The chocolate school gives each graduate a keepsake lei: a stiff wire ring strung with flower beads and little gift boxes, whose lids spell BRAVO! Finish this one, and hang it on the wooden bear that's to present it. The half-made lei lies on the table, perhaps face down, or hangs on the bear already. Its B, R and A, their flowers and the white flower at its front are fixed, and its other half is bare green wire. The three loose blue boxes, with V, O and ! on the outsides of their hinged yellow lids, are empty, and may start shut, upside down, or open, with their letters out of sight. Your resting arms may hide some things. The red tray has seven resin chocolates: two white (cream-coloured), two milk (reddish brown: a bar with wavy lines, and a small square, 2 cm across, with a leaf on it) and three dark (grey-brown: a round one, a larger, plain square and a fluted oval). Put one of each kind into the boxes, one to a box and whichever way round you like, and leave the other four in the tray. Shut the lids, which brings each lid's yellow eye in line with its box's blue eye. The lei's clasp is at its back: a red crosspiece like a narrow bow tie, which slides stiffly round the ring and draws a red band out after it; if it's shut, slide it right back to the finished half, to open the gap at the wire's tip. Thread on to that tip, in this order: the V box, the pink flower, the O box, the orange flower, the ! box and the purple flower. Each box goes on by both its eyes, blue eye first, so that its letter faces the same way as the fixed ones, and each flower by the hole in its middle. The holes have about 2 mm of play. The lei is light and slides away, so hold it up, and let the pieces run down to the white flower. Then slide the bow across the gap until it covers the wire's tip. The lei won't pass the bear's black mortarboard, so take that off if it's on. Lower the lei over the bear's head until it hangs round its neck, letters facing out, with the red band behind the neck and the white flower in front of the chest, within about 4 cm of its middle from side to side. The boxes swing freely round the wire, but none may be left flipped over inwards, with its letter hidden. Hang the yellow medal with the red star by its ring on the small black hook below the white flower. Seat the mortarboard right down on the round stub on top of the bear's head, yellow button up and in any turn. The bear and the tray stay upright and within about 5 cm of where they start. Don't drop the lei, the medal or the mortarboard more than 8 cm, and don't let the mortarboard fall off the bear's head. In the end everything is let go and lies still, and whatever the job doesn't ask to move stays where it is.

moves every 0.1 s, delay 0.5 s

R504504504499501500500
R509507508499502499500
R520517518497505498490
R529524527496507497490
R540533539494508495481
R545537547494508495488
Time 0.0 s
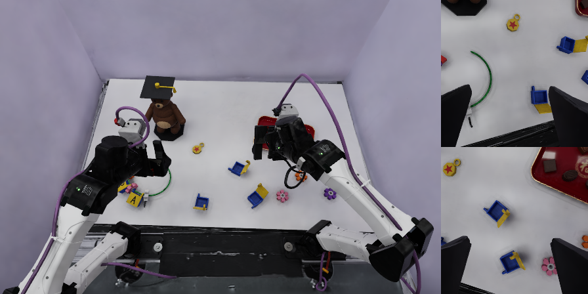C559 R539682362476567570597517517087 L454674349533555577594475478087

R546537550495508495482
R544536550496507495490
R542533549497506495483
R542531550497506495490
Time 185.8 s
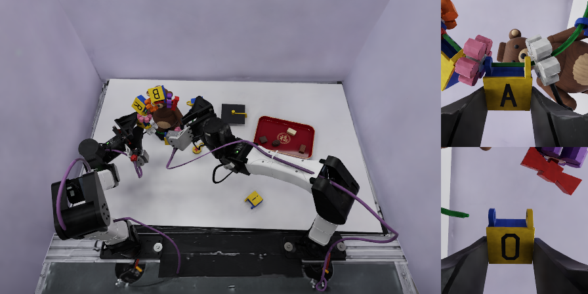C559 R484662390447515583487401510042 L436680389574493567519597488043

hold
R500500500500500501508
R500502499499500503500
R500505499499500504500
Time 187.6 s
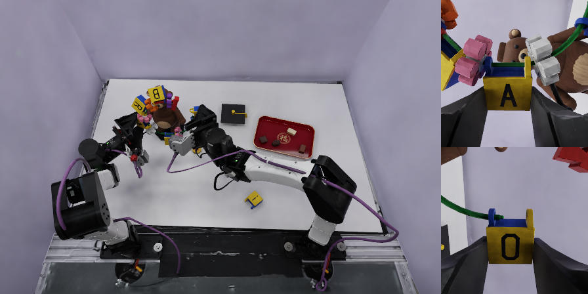C559 R485671389447511584501401514043 L436680389574493567519597488043

R498507499500500505500
R497509499500500506500
R496510499500500505500
R496510498500500504500
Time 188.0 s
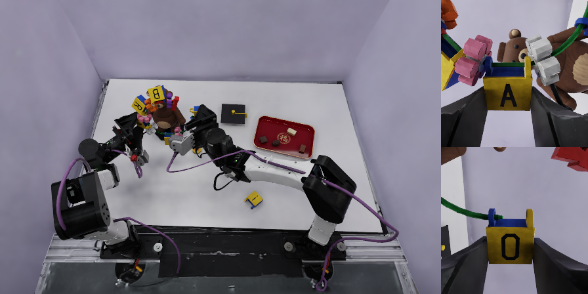C559 R485671389448511584502401514043 L436680389574493567519597488043

R496508497500499504500
R496507498500499504500
R495508498500499504500
R495508498500500504500
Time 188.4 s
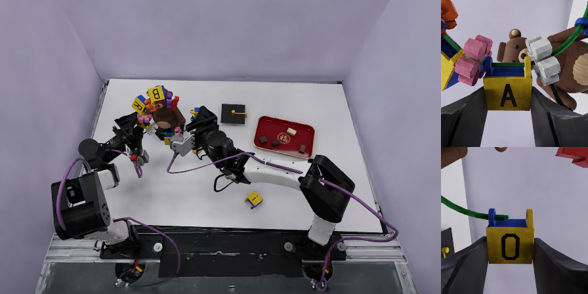C559 R485673389448508585506401514043 L436680389574493567519597488043

R494509497500500504500
R494509497500500505500
R494508497500500508500
R494510497499499509500
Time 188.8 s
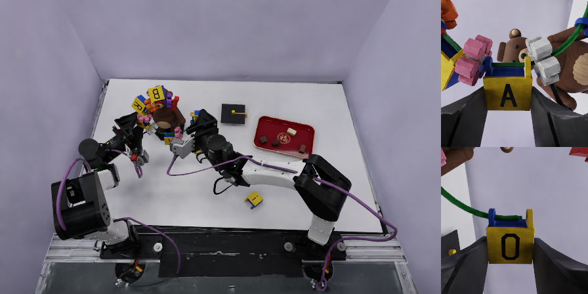C559 R485676389448507585510401514043 L436680389574493567519597488043

R494512497499499510500
R493511496499499511500
R494506497499499508500
R493506497499499508500
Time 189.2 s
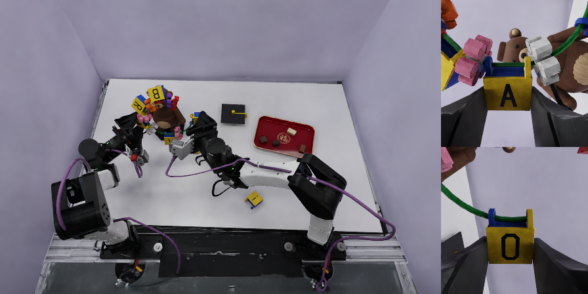C559 R484678388449504586514402513043 L436680389574493567519597488043

R493507497499499509500
R493506497499499507500
R493507496499499507500
R493506496499498506500
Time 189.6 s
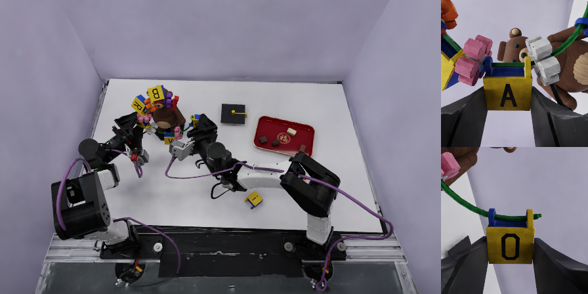C559 R484681388451498587525404513043 L436680389574493567519597488043

R494505496499498505500
R494504497500498503500
R495502497
R495501497
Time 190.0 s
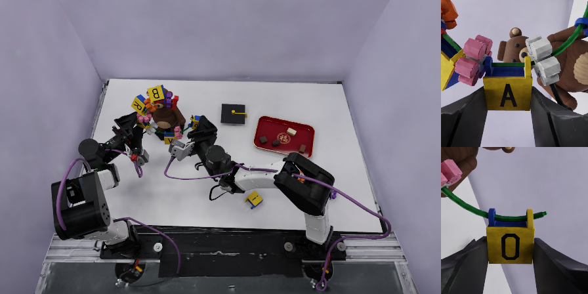C559 R483682388452496588532406513043 L436680389574493567520597488043

R495501497
R495501498
R495501498
R495501498
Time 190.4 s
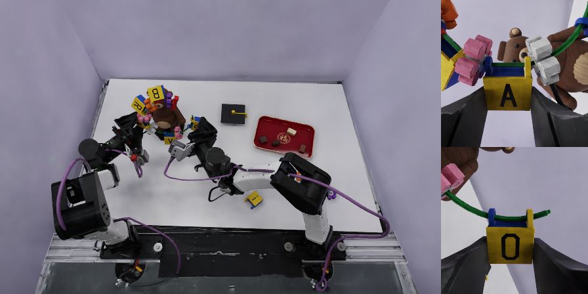C559 R483683388453493588537408513043 L436680389574493567519597488043

R495501498
R496501498
R496501498
R496501498
R496501498
R496501498
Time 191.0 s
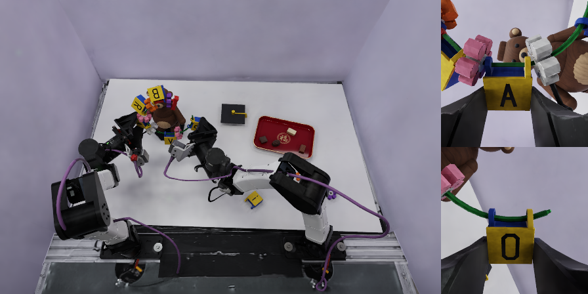C559 R482684388452493588537408513043 L435680389574493567519597488043

R496501498
R496501498
R497500498
R497500499
R497500499
R497500499
R497500499
R498500499
R498499499
R498499499
R498500499
R498499499
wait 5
R498499499500499500490
R498500499
R498501499500499502514
R498501499500500503514
R498502499500500503512
R511502509499507504500
R522500518499512505500
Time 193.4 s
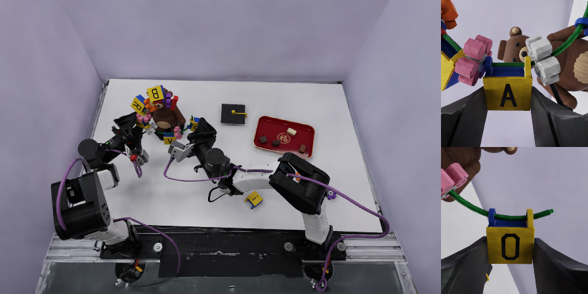C559 R482684388452493588537408513042 L435680389574493567519597488043

R526498520499514505500
R528497519499514505500
R529497517500514505500
R532498511500514505500
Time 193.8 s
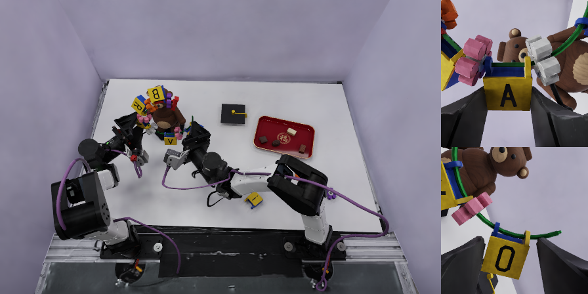C559 R475685382442494581534408518056 L436680389574493567519597488043

R535498506500514505500
R542500496500514505500
R547496489500515506500
R557490492500516506500
R564484499500517507500
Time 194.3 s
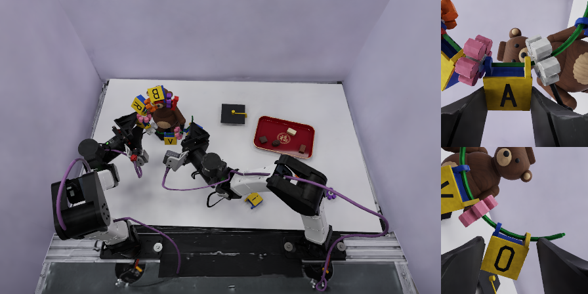C559 R474686382441494580534408519056 L436680389574493567519597488043

R573487523498518505505
R578495541496519503505
R587508558491519500507
R594520564487518497500
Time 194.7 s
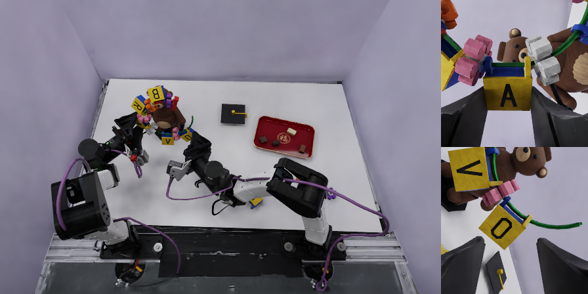C559 R476692375438499578529407522056 L436680389574493567519597488043

R597529556483515496507
R597532546481513497505
R595534532479512499506
R592535522478511501500
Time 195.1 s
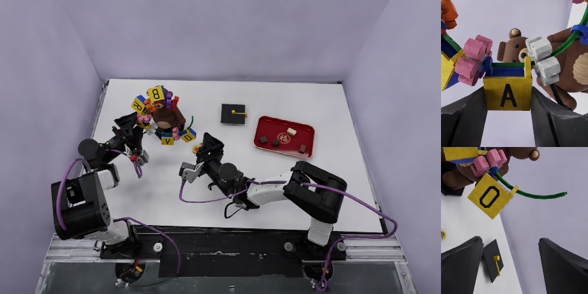C559 R488690376439500580530407523060 L436680389574493567519597488043

R593537511476512504500
R596539503474513506500
R595540492472514509500
R590539483472514511500
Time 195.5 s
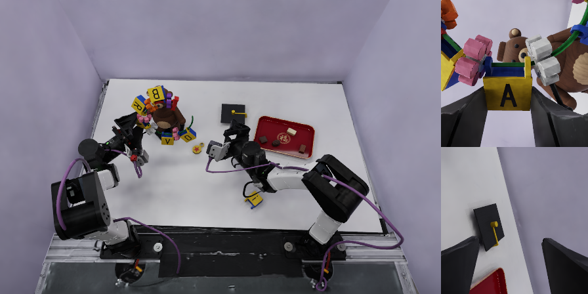C559 R512698392446516582527410535067 L436680389574493567519597488043

R585538469471515516500
R582538458469515519500
R576534446468517525500
R569530439468518530500
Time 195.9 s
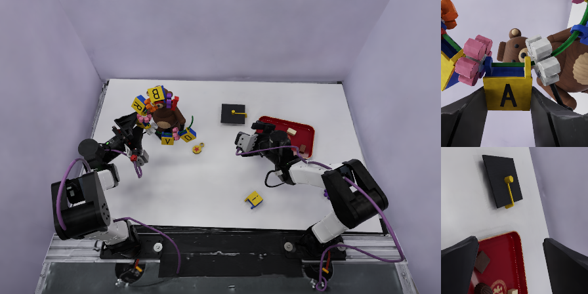C559 R536707395448533579532422554069 L436680389574493567519597488043

R552525437471518532500
R538521439473517533500
R523517450478514527500
R515513460483512522500
